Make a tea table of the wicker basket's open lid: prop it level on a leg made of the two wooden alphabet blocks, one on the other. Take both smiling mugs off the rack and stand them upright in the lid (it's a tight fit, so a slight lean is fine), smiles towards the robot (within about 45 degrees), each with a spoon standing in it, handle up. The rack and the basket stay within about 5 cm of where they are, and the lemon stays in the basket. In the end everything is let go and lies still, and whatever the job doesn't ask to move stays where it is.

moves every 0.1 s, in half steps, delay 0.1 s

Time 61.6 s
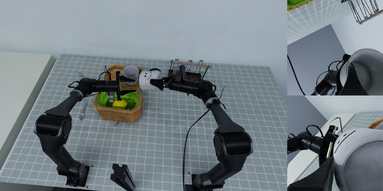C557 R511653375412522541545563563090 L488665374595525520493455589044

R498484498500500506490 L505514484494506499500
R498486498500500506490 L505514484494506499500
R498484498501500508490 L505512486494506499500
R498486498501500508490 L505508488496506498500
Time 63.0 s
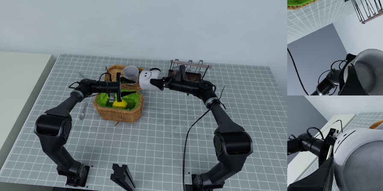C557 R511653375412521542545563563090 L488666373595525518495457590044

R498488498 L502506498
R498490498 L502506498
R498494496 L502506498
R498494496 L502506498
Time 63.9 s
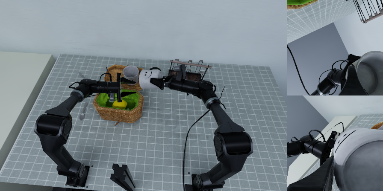C557 R511652375412520542544564563090 L488666372596525516495457590044

hold
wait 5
L518494499502504500500
L536488499504510500500
L548480498506510500500
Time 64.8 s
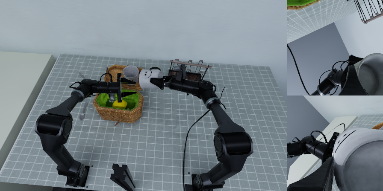C557 R511651375411519542544564563090 L490667372596524515497458591044

L550476496506510500500
L546478494504506502500
L544482494
L540484495
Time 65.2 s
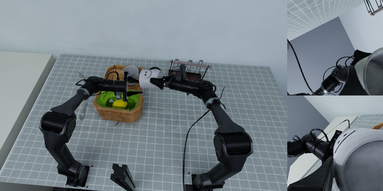C557 R511651375411519542544564563090 L498663370597523509502456590044

L538484495
L524486500
L512486505
L503488508506496500500
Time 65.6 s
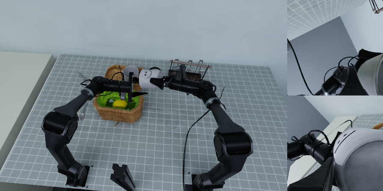C557 R511651375411519542544564563090 L503663368597524508503457590044

L500488506506496500500
L500490506
L500490506
L500488506
L500488506
L500488506
L500488506
L500488506
L500490504
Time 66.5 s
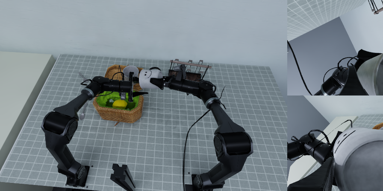C557 R511651375411519542544564563090 L503663369597524509502457590044

L500488502
L502490500
L502492500
L500492500
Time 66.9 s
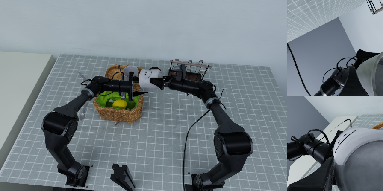C557 R511651375411519542544564563090 L503662369596525510502456590044

L500492500
L500492502
L500492502
L500492500
L500494500
L500494500
L500494500
L500494500
L500494500
L500494500
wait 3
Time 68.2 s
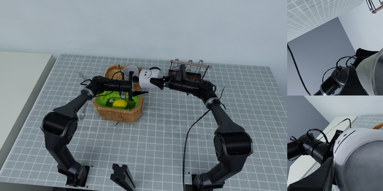C557 R511651375411519542544564563090 L504662369596524511501455589044

hold
L500500502500500500460
L500500502500500500460
L500500500500500500471
L500500502500500500488
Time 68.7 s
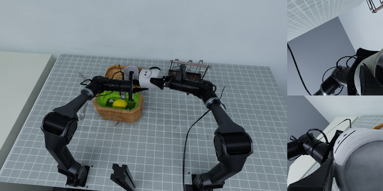C557 R511651375411519542544563564090 L504661369597524510502455589012

L500502502500500500488
L500502502500500500488
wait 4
R500502500496502500514
R500502500496502500510
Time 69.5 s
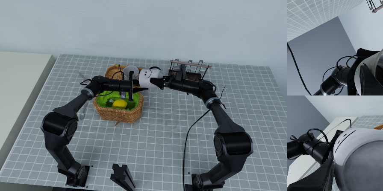C557 R511651375411519542544563564091 L504661369597524510502455589012

R500502500498502502508
R502504500
R502506500506500496500
R502506498506500496500
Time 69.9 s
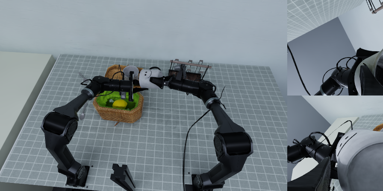C557 R511650375411518542542567561099 L504662369596524510502455589012

R502506498506500496500
R502506498506498496500
R502506498505498494500
R502506498505500494500
R502506498506498496500
R502506498506498496500
R502506498505498494500
R502506498505498494500
R502506498506500496500
R502506498506498496500
R502506498505498494500
R502506498505498494500
R502506498506498496500
R514502495506498496500 L475506510504500504490
R525498490507498493500 L450514522508498505490
R548490480507498493500 L429516538525500516490
R570486472507500491500 L418516553542498525490
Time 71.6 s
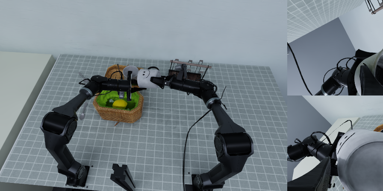C557 R512648374411517542542567562099 L500662371596525511503453588012

R587504463508508473500 L423512559553500534490
R595528456510516457500 L432504554557504537490
R597548456511522443500 L436502552557504539490
R595558458515526437500 L436502552558504541490
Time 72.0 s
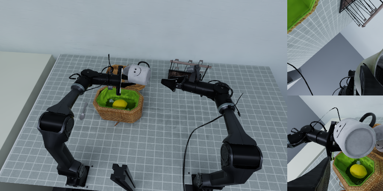C557 R525645367415524547552558563099 L487664380591538519513432572012

R599562464515528435500 L434502556556504544490
R602562467517530434500 L431500562556504544490
R605560465516528432500 L429500562554504546490
R605558465516528430500 L429502564552504546490
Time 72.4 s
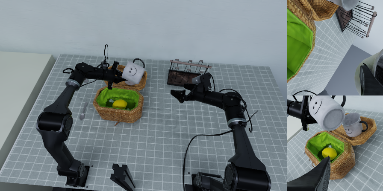C557 R539651359433544560574534558099 L477663388582551528534419548012

R592552472513522439500 L429502564550504548490
R581544479510518449500 L427502566550504550490
R555532491505512467500 L425500568549504552490
R536524499504506480500 L424498571547506552490
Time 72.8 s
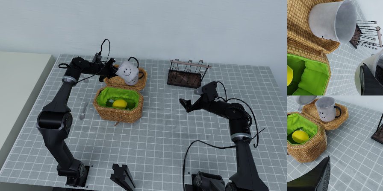C557 R551656354454555570586508551099 L466664396569562538557422524012

R524518504503504486500 L424496571545506554490
R520518504501502488500 L424494571545506554490
R518516504501502490500 L423492569543508555490
R518516504501502490500 L422492571543508557490
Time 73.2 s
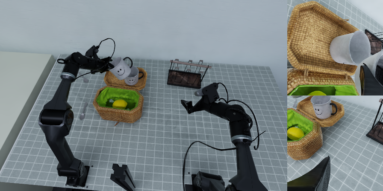C557 R552657353456556570587505550099 L455665406552570548579439503012

R518516504501502490500 L422492573539508559490
R518516504501502490500 L422492575539510559490
R518516504501502490500 L434502580535510559490
R518516504501502490500 L445510587533512557490
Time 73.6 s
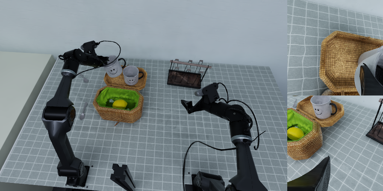C557 R552657353457556571587505550099 L444666415534575557594467486012

R514512505501502490500 L483526582525508540490
R510508503501500492500 L518538571518506523490
R504506502 L543534553511506507490
R502504502 L547524538508506501490
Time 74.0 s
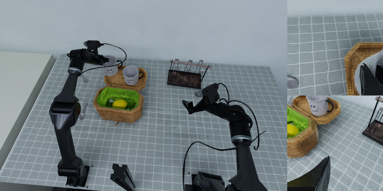C557 R554658353459557571587501549099 L441674426522577560597488479012

R502504502 L528502526510504499490
R502504502 L512484519512500499490
R502504502 L503474518514498499490
L501472518514498499490
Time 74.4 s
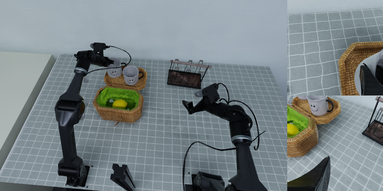C557 R554658353459557571587501549099 L446679428524578558596488476012

L501474516514498499490
L501474516512498499490
L501476516512498499490
L501476514512498499490
L501478512512498499490
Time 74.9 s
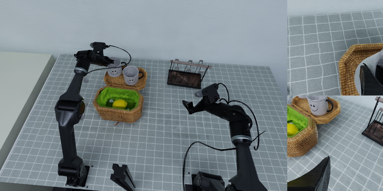C557 R554658354460557571587500549099 L446678428524577559596489476012

L501480514510498499490
L501480514512498499490
L501478512512498499490
L501480512510498499490
L501480512510498499490
L501480512510498499490
L501480512510498499490
L501480512510498499490
L501480512510498499490
L503492514510496501490
L503508516508494503490
L505524512504494504490
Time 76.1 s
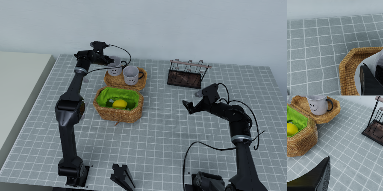C557 R555659354460557571587500549099 L446677430523575562597489476012

L503534508500494504490
L500538506
L499538506
L498530504
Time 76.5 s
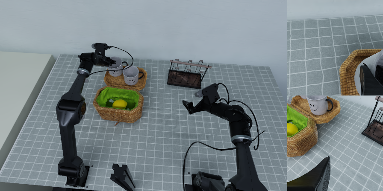C557 R555659354460557571587500549099 L447681431521575563597491478012

L498528502
L500526500
L500524500
L500522500
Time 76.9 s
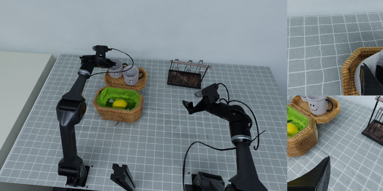C557 R555659354460557571587500549099 L446685431521575563597491479012

L500520502
L502520502
L502516500
L502512500
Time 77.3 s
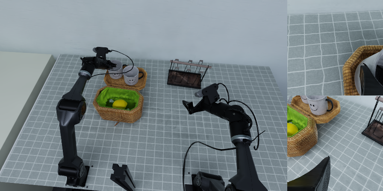C557 R555659354460557571587500549099 L446688431520575563597491480012

L502508500
L502506500
L502506500
L502506500
L502506500
L502506498
L504506498
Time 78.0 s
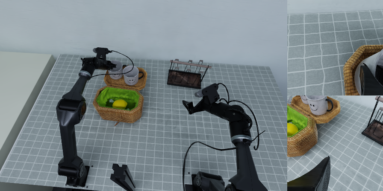C557 R555659354460557571587500549099 L446689432520575563597492479012

L504504498
L502504498
L504504498
L502504498
L504504498
L502504498
L502504498
L502504498498500502528
L504504498498500502528
L504506498498500502521
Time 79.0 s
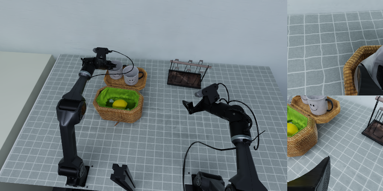C557 R555659354460557571587500549099 L446688432520574564597491479027

L500512496
L498516494
L498516494494502502500
L498518494494502502500
L496518494494502504500
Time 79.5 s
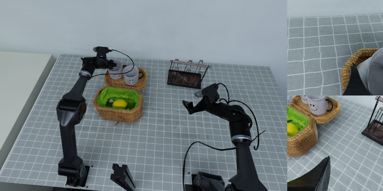C557 R555659354460557571587500549099 L447687432520573565597491479039

L495520492494500504500
L495520492494500502500
L495520492494502502500
L495522492492502505500
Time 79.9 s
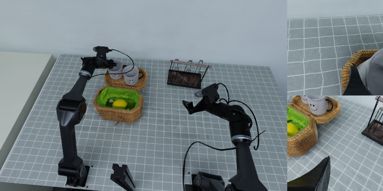C557 R555659354460557571587500549099 L447686433521573565597491479039

L495524490492502505500
L495524490492502505500
L495524490492502505500
L495524490492502505500
L495524490492500505500
L495524490492500505500
L495524492492502503500
L497524490492502505500
L495508488490502505500
L495492484486502503500
L490462479482500503500
L486444477480498504500
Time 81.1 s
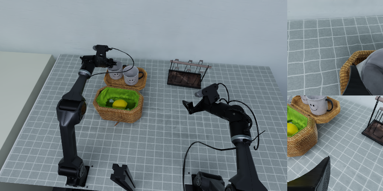C557 R555659354460558571587500549099 L448682432521573565597490478039

L446488482476476504500
L409536490472456504500
L378588502472440504500
L364612509476434504500
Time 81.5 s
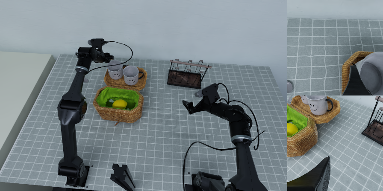C557 R555659354460558571587500549099 L441675431514577562599489492039

L362620511482434503494
L365620513488436503494
L367616513492438503494
L367614513496440504500
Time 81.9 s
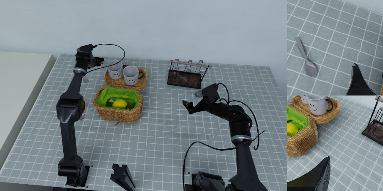C557 R555659354460558571587500549099 L421689433492581558596490528034

L366612511500444504500
L366612511502446504500
L386598508502456504500
L406584502502466504500
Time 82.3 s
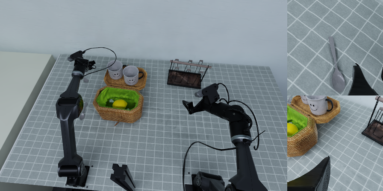C557 R555659354460558571587500549099 L401704437474579556583488555032

L442556497498480504500
L469538495496490504500
L483528491494496502500
L489524491494498502500
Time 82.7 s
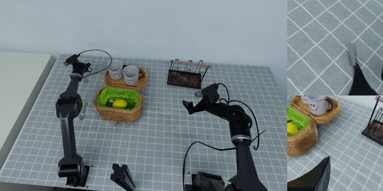C557 R555659354460558571587500549099 L393709438468577555576487563032

L489526491492498503500
L489526489492498503500
L489526489492498503500
L489526489492498503500
L489526489492498503500
L489526489492498503500
L489526489492498503500
L489526489492498503500
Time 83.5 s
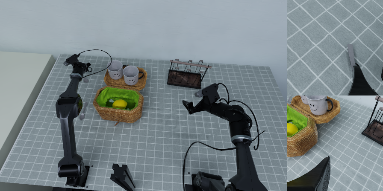C557 R555659354460558571587500549099 L393709438468577555576487563032

L491522491494498502500
L491514493
L496504496
hold
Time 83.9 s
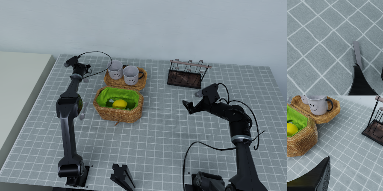C557 R555659354460558571587500549099 L392712437467578553576489564032

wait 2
L489516509
L480534522498496500500
L476540526
L480538524
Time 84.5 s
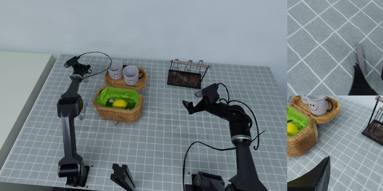C557 R555659354460558571587500549099 L390716439466578552575490565032

L486530521
L490522521
L497510514
L500502506
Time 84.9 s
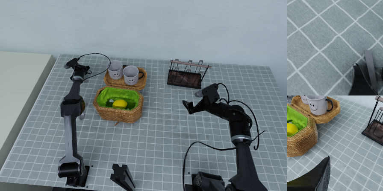C557 R555659354460558571587500549099 L387722442465578551575491566032

L504496502
L504494502
L504496502
L504496502
L504496502
L504494502
L504494502
L504496502
L504494502
L504494502
L504496502
L504496502502502498487
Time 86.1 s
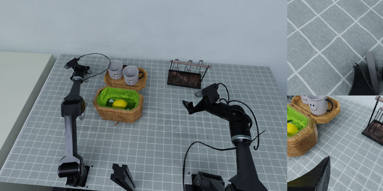C557 R555659354460558571587500549099 L386723442465578551575491566032

L504498502502502498487
L504500502502502498485
L506500503502502500490
L506500503502502500486
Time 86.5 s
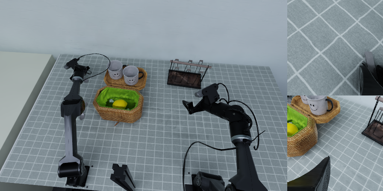C557 R555659354460558571587500549099 L386723442465578551575491566012

L506502503500502498490
L506502501500502498491
L506502501500502500491
L506492501500500498491
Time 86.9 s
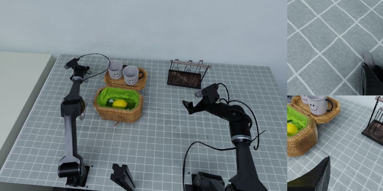C557 R555659354460558571587500549099 L386723443465578552575490566009

L506484501
L506484500
L508486501
L508488503
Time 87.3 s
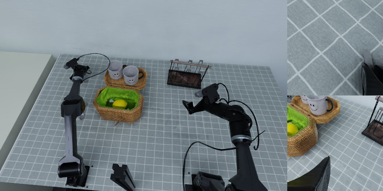C557 R555659354460558571587500549099 L386723442464578551574491566009

L508488503
L508488503
L508488503
L508488503
L508488503
L508488503
L508488503
L508488503
L506488503
L504488504
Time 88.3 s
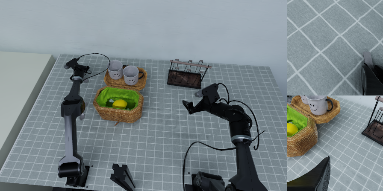C557 R555659354460558571587500549099 L386723442465579551574490566009

L502490502
L500490502
L502490502
L502492502
L502492502
L502492502
L502492502
L502492502
L502492502
L502492502
L502492502
L502492502
L502494502
